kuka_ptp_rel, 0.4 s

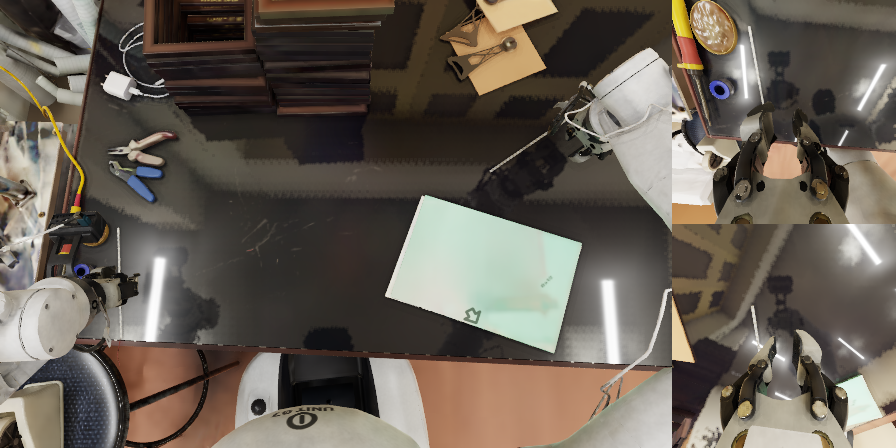R joints -132 51 103 -64 81 48 37, 508 -524 39, 13 -23 -96, -87 -49 0, 22. L joints 96 21 -102 -134 -31 42 -51, 325 300 63, 26 -1 -97, -1 -100 0, 23. Camera 252 -47 775, 19 -2 -98, -9 -100 0

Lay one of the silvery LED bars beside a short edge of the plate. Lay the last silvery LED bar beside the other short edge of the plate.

L: PTP_REL {A1 -4.59, A2 -1.12, A3 8.13, A4 1.49, A5 2.14, A6 -2.33, A7 0.78}
L: GRIP(22.0)
